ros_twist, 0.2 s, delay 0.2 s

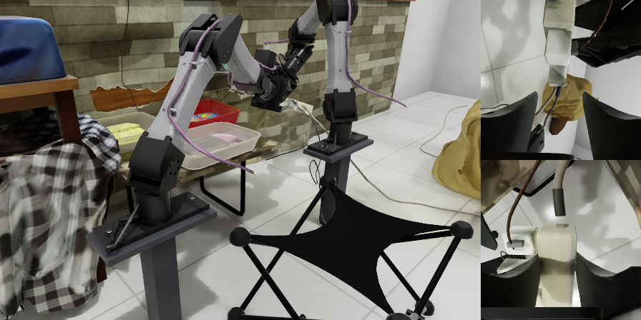R 298 -373 349, 20 66 -72, 82 -52 -25, 42. L 222 -312 370, 43 -82 -37, 5 -39 92, 59. Camera -537 582 655, 67 -62 -40, -67 -74 1

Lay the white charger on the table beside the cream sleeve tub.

right_twist: {linear: {x: 0.002, y: 0.000, z: 0.002}, angular: {x: 0.00, y: -0.01, z: 0.00}}
right_gripper: {position: 0.000}
left_twist: {linear: {x: 0.016, y: -0.030, z: -0.016}, angular: {x: 0.06, y: -0.10, z: -0.04}}
left_gripper: {position: 0.058}
